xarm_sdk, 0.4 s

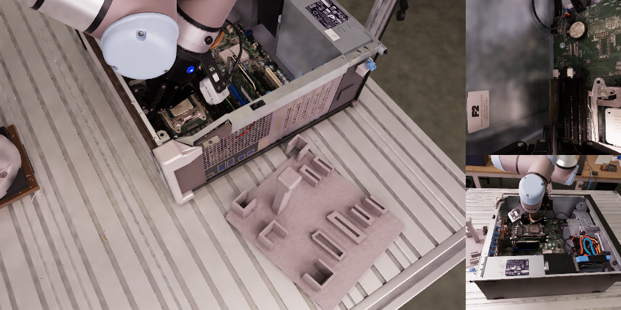R 306 -78 60, -56 1 -83, 83 -2 -56, 8. Camera 251 -465 617, 24 38 -89, 86 -52 1
arm.set_servo_cartesian([305.6, -78.1, 60.0, -145.7, 0.1, 88.8])
arm.set_gripper_position(76)

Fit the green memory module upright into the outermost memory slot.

arm.set_servo_cartesian([308.2, -78.3, 53.2, -148.6, 0.0, 87.4])
arm.set_gripper_position(75)
